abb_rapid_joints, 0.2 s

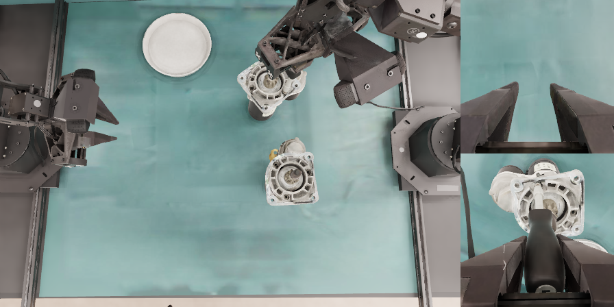R joints -13 3 -13 1 99 -134, 82 -99 296, 1 1 -100, -52 85 0, 22. L joints -1 -44 56 2 43 -1, 2 220 172, 1 -57 -82, -100 1 -1, 24. Camera -164 13 799, 19 -2 -98, 1 -100 2
T_ROB_R: MoveAbsJ [-12.9,3.1,-13.3,0.6,99.0,-134.4], vmax, fine, tool0;
T_ROB_R: g_MoveTo 21.8;
T_ROB_L: MoveAbsJ [-1.2,-43.5,55.7,1.8,43.2,-1.4], vmax, fine, tool0;
T_ROB_L: g_MoveTo 24.4;

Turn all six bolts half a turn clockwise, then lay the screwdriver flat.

T_ROB_R: MoveAbsJ [-13.0,3.0,-13.1,0.7,98.5,-146.7], vmax, fine, tool0;
T_ROB_R: g_MoveTo 0.0;
T_ROB_L: g_MoveTo 24.7;
